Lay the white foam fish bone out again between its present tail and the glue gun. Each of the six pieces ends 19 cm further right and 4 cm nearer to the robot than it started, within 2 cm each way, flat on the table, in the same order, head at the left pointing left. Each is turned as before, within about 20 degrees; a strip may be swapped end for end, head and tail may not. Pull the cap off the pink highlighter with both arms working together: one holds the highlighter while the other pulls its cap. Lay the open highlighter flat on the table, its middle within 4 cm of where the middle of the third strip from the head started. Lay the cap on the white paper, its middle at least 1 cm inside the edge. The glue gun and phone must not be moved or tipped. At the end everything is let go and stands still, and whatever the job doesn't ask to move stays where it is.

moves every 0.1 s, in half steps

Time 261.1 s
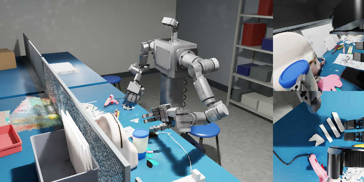C520 R489703740487597520566494574074e501660853 L515673590413535466463499593129e600661582

R501472492
R501472492
R500472494e484498490
R500476494
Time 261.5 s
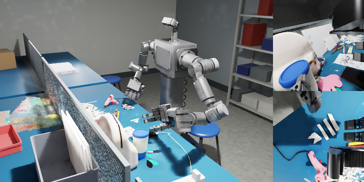C520 R489697738487597520566494574074e499660850 L515673590413535466463499593129e600661582

R499488497
hold
hold
hold
R500504494e499502496
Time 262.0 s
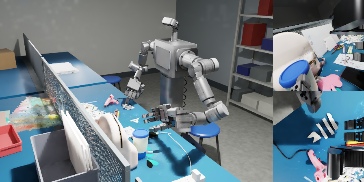C520 R489696738487597520566494574074e498661848 L515673590413535466463499593129e600661582

R501512475e503514475
R501520449500502500500e508530448
R504522425499504497500e514540422
R508518407e517540402
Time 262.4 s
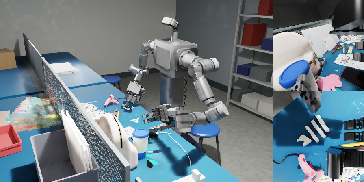C520 R490700726488597520568494573074e500666836 L515673590413535466463499593129e600661582

R515510388e517536383
R519502383e517526376
R523486379e517514372
R527476384500498500500e517502378
